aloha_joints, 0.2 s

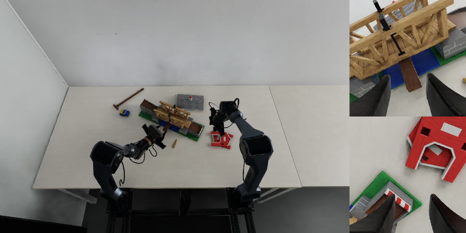R joints 13 105 -74 10 59 82, 355 -195 111, 7 12 -99, -96 -25 -10, 39. L joints -27 102 -27 11 -45 16, 347 94 96, 75 -51 -42, -65 -68 -34, 40. Camera -170 17 1070, 53 0 -85, -1 -100 -1
[-0.467, 1.780, -0.470, 0.192, -0.777, 0.284, 0.40, 0.232, 1.834, -1.292, 0.176, 1.023, 1.427, 0.39]

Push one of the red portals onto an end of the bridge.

[-0.467, 1.780, -0.470, 0.192, -0.777, 0.284, 0.41, 0.104, 1.750, -1.059, 0.337, 0.952, 1.414, 0.39]
